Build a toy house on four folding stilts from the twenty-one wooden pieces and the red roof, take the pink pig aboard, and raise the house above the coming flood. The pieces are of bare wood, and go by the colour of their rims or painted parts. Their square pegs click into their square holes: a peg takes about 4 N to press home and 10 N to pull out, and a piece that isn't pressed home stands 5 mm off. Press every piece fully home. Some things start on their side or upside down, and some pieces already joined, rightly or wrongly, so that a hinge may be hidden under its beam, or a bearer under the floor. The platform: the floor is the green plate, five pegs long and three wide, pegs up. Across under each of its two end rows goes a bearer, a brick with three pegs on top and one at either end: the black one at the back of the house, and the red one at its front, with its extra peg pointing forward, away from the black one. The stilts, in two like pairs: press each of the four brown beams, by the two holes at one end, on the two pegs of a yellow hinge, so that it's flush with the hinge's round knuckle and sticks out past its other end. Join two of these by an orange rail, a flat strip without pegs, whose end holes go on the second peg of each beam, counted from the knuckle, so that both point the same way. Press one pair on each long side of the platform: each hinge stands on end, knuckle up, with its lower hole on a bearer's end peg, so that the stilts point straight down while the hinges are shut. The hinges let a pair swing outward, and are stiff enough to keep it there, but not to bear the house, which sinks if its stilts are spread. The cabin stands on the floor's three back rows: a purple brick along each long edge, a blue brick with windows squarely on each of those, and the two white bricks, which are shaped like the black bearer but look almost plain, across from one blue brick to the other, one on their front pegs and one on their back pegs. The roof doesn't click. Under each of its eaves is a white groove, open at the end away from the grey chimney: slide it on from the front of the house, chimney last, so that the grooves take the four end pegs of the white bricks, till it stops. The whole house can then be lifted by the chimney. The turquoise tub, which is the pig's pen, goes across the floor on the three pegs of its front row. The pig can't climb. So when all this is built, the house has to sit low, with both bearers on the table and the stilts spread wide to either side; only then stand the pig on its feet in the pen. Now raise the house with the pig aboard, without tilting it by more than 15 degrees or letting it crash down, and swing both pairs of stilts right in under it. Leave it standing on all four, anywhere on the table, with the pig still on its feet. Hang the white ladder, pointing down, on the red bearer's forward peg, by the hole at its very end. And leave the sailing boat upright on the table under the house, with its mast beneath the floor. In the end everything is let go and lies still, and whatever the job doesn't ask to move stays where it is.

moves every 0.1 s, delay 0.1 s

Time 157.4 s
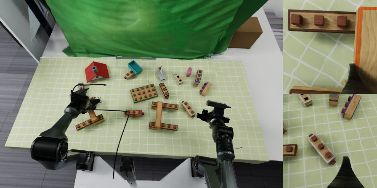C563 R589706329513574566599498483044 L427728341489597522588499547031

hold
L499503500
L499505500
L499505500
L500505500
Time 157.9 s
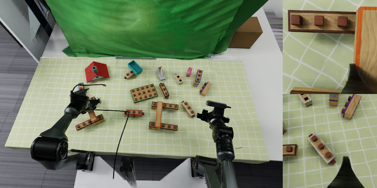C563 R589706329513574566599498483044 L427729341489597522588499547031

L500505500
L500505500
L500505499
L500505499
L500505499
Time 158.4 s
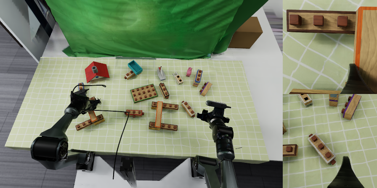C563 R589706329513574566599498483044 L427730341489597523589499546031

L500506500
L500505499
L500505499
L500505498
L500504498
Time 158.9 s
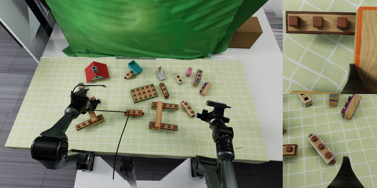C563 R589706329513574566599498483044 L427730342489597523589499546031

L500503498
hold
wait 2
L500510492496499500490
L500521485492499500490
L499525479489498500490
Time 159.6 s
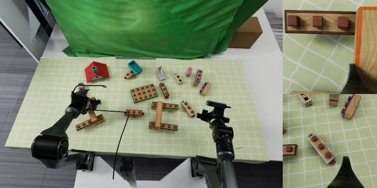C563 R589706329513574566599498483044 L427731341489597522589499546031

L499527472486499500490
L499526471486499500490
L499523471487499500490
L499522472487499500490
L499521472487499500490
L499513482492499500490
L499505493497499500490
L499501497499500500490
L499500500500500500490
L499502498
L499503496
L499502496
L499503496
L499503496
L499503497
L499502497
L500503496
R492498514498496500500 L499502497499500500515
R483497529496492501500 L499502497499500500515
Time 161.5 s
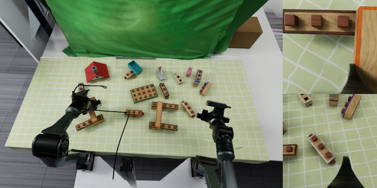C563 R589706329513574566599498483044 L427733341489597522589499546031

R470497547495487501505 L499502497499500500512
R461501558494484501505
R452507562495483501505 L502485499
R448513560495483500500 L503469498
R443519555495484500500 L498454495513510500500
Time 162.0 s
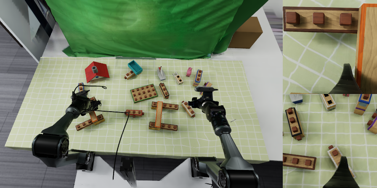C563 R576708349499580560600498503050 L426732341489597521588500547044

R440523550495485500500 L494444492525520501500
R438529544495485500505 L490449491531524505500
R437533539495486499505 L488458491532524510500
R442533531496487499505 L490468494528518512500
R447531524497489499500 L492473496524514512500
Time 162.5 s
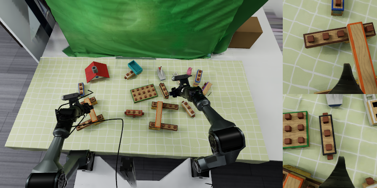C563 R552720368487585551597499525056 L422714336493585552597494522044

R463528518498492500500 L495481500516507508500
R476526516500496500500 L498487502509504504500
R488516511 L500491503505501501500
R493507507 L501493502504501500500
R495500504 L501493502504500500500
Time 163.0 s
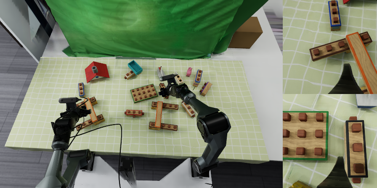C563 R540731374484587547594500533057 L420711335492577564599499513044

R496499504 L501493503504500500500
R497499503 L501494502
R498499502 L500496501
R498500501 L500498501
hold
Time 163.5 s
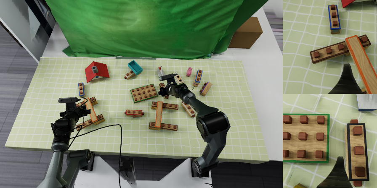C563 R539731375483586548594500534057 L420709335492575566599499513044

hold
hold
hold
R500509504
R499518508
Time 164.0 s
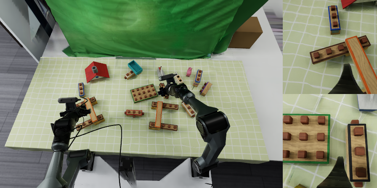C563 R539731375483586548594500534057 L420709336492574567599499513044

R498523510
R498525510
R498521509
R499517509
R499512507
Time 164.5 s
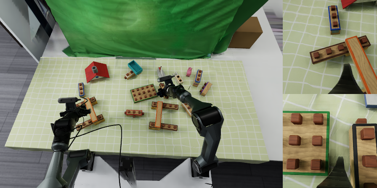C563 R538741378483587547594500534057 L420709336492574567599499513044

R500509505
R501505503500500500492
R501502502500500500492
hold
hold
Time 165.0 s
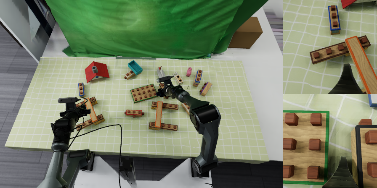C563 R537744380483587547594500534051 L420709336492574567599499513044

hold
hold
R502500500500500500460
R501500500500500500460
R501500500500500500464
R500500500500500500469
